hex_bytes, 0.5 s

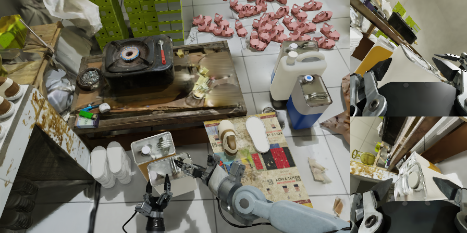R -50 864 342, -66 44 61, 62 77 12, 101. L -146 879 299, 4 -14 99, 71 -69 -13, 101. Camera 1166, -8 84 53, 100 9 0

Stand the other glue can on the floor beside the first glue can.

6D88C39727D481A7FA0007C86357777EA8057F8000
